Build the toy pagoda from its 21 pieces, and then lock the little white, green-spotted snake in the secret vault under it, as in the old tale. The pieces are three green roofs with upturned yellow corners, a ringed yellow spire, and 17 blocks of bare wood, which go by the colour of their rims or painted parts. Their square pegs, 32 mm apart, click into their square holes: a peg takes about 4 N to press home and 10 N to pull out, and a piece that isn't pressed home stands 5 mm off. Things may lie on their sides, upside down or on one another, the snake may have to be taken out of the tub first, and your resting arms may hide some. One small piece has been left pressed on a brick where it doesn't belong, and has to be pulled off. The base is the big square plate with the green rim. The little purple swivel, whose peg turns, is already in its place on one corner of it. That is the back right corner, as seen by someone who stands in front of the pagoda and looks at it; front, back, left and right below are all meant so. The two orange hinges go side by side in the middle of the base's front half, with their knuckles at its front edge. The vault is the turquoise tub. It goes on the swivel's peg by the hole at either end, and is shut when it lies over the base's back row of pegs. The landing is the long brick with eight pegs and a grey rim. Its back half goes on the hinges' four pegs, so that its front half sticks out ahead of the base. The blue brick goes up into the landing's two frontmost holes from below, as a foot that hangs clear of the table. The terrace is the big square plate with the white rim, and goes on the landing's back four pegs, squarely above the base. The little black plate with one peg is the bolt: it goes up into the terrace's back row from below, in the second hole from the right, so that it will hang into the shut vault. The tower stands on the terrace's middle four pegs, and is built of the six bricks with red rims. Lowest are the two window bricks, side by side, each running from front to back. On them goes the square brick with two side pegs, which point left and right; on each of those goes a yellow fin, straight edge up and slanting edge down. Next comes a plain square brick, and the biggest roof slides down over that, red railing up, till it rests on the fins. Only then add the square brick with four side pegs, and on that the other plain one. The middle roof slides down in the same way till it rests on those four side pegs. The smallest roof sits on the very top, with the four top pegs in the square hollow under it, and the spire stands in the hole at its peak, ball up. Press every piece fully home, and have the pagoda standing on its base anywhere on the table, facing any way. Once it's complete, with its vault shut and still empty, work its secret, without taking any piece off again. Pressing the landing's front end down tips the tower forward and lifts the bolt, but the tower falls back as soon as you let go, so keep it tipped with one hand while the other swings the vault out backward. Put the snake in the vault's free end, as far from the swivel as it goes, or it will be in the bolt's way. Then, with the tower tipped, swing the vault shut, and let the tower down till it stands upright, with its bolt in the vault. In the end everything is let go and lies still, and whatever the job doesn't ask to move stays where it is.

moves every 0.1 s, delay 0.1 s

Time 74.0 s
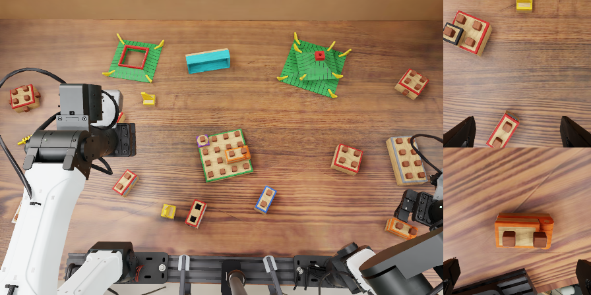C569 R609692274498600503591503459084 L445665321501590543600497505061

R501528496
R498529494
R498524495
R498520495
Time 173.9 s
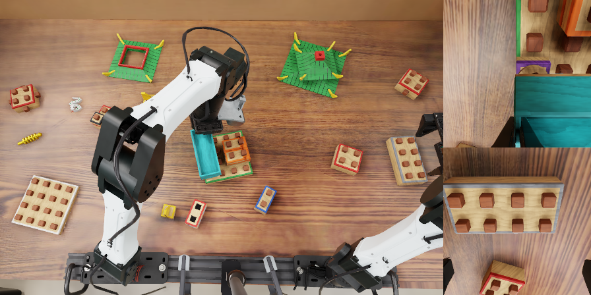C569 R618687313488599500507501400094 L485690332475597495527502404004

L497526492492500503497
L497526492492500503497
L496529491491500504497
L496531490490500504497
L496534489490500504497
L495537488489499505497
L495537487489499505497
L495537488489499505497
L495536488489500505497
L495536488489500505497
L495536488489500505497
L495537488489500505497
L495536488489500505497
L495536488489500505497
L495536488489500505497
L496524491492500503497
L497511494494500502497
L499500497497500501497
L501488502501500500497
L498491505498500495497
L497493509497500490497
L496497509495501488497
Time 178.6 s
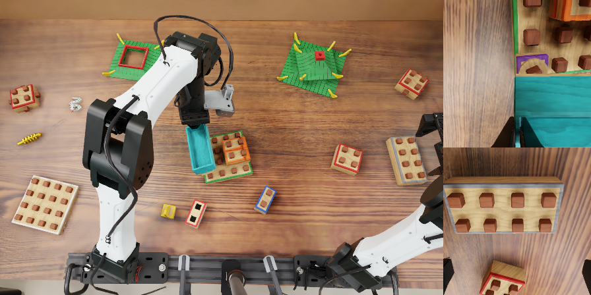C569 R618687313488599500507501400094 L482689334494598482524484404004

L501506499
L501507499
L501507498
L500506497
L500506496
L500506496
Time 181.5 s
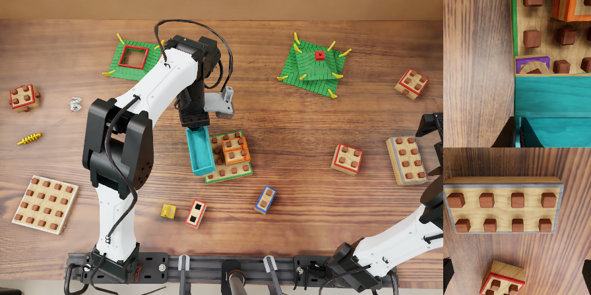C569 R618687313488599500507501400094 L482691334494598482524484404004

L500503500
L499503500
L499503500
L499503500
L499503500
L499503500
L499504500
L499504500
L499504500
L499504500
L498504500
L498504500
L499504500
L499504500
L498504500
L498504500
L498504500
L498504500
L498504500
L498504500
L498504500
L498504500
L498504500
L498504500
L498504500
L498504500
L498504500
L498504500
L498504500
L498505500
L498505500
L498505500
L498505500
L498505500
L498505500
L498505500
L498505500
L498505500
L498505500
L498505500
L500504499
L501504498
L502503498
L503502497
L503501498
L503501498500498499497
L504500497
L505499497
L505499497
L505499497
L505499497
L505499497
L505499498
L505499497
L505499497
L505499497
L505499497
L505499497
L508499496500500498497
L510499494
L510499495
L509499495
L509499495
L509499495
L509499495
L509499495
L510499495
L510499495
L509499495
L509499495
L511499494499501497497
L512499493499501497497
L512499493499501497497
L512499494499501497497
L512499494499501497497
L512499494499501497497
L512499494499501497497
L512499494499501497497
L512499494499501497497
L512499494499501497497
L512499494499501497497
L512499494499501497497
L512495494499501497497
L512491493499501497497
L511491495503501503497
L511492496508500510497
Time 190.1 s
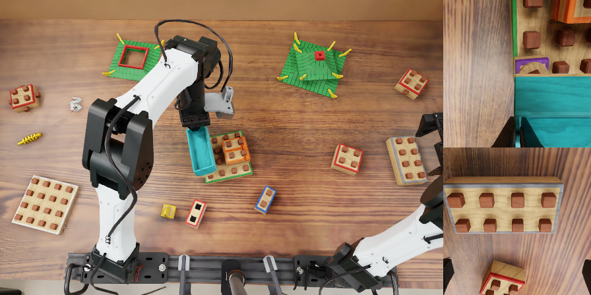C569 R618687313488599500507501400094 L483691333494598481525483405004

L505492499511499517497
L502492499513498520497
L501493499510498514497
L499495500507498508497
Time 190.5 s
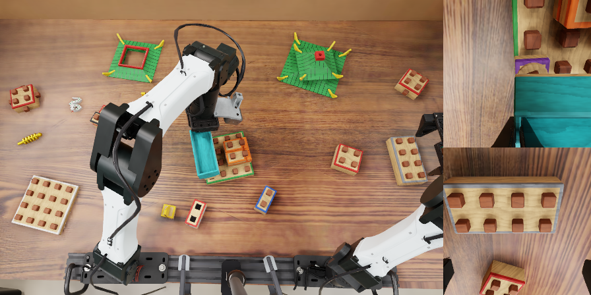C569 R618687313488599500507501400094 L485690332479597490525495403004

L498496500504498504497
L498496500503498502497
L498496500503499502497
L499496500503499502497
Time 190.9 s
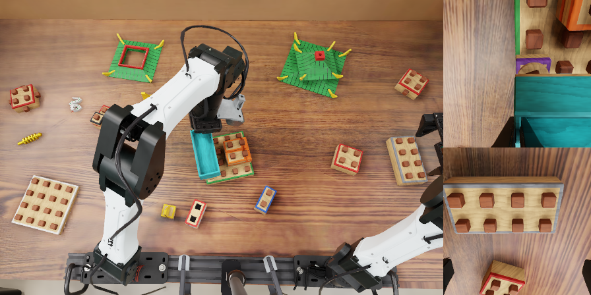C569 R618687313488599500507501400094 L485690332476597492526498403004

L498496500503499502497
L498496500503499502497
L502491501505499501497
L505487501506500501497
L505487501506500501497
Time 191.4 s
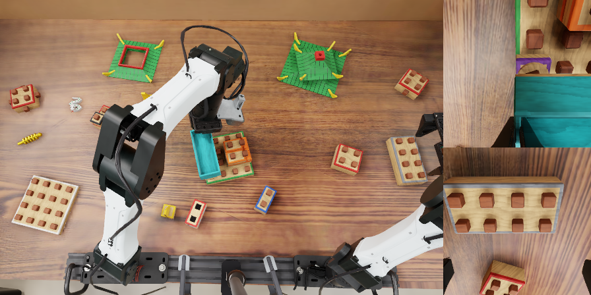C569 R618687313488599500507501400094 L485690332476597492526499404004

L503487502506500500497
L503489502505499499497
L502491502504499499497
L502492502504500500497
L502493502504500500497
L502493502504500500497
L502493502504500500497
L502493502504500500497
L502493502504500500497
L502494502503500500497
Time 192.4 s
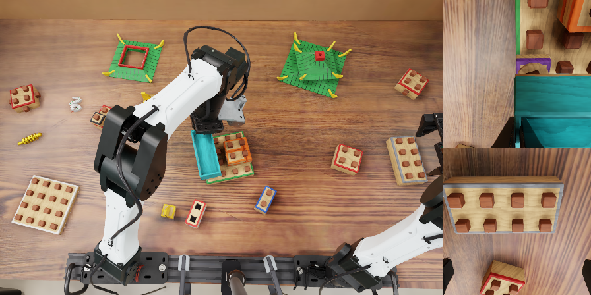C569 R618687313488599500507501400094 L485690332474596494526501403004

L502494502
L501494501
L501494502
L502494502
L502494502
L501494502
L501494502
L502494502
L502494502
L501494502
L502494502
L502494502
L502494502
L502494502
L502494502
L501494502
L501495502
L501495502
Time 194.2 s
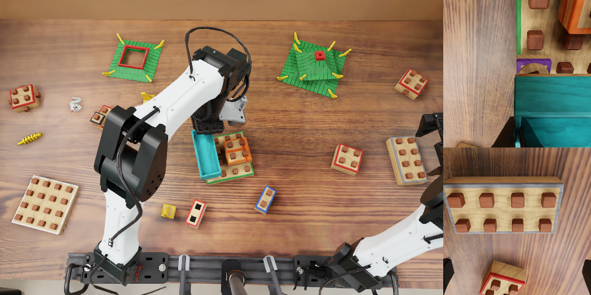C569 R618687313488599500507501400094 L486690332474596495526502403004

L500495501
L500495501
L500495501
L499495501
L499495501
L499495501
L499495501
L499495501
L499495501
L499497501
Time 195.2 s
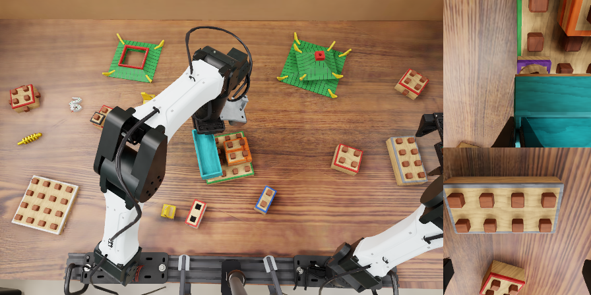C569 R618687313488599500507501400094 L486689332474597496526503403004

L499499501
hold
hold
L499500501
L500501501
hold
L500502500
L500502500
L500502500
L500502500
hold
hold
hold
L500502500
L500502500
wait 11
L500501499
L500500499
hold
hold
L500501499
L500503499
L499504499498500501497
L499506498
L499507499
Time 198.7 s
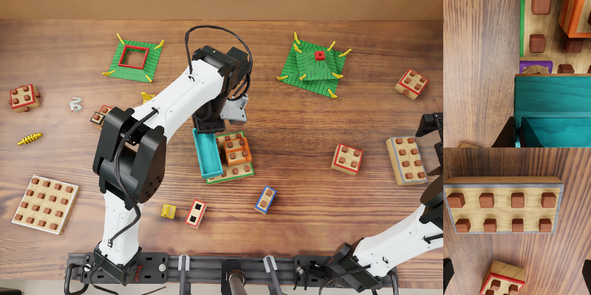C569 R618687313488599500507501400094 L486689333475597497526504404004

L499508499497500501497
L498514496495500502497
L498520494494500503497
L497522493493500503497
L496524492493499504497
L496526491492499504497
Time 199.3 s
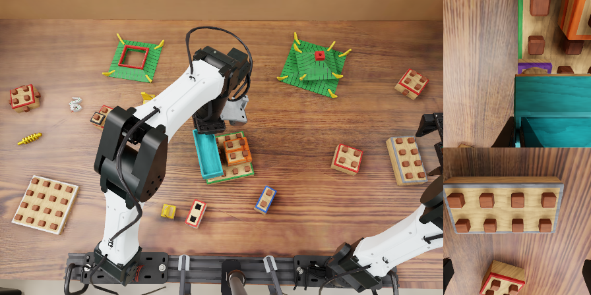C569 R618687313488599500507501400094 L486690333475597496526503404004

L496526490492499504497
L495529489491500504497
L495532489490500505497
L495535487489500505497
L494537487488499505497
L494537487488499505497
L495537486488500505497
L495537486489500505497
L495537486488500505497
L494537486488499505497
L494537487488499505497
L495537487489500505497
L495537486488500505497
L495537486488500505497
L496525490491500504497
L497512493494500502497
L498500497497500501497
L500488501500500500497
L497491503498500495497
L496495507497500490497
L494498506494501488497
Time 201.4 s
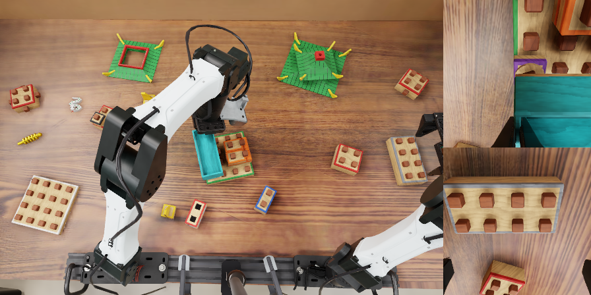C569 R618687313488599500507501400094 L486689332476597493527500404004

L495497505496502491497
L498498504496503491497
L499499504495504490497
L497500505494503489497
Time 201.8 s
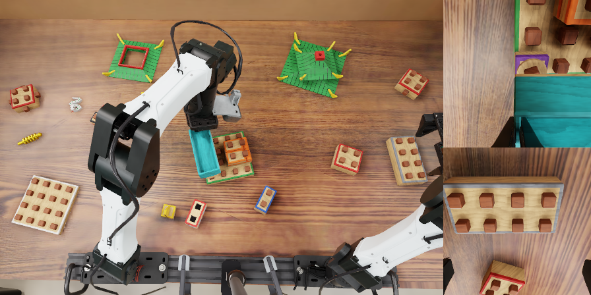C569 R618687313488599500507501400094 L484689333484598487528492404004

L495501506495503489497
L498502504496503492497
L500502501497503495497
L502502501498503497497
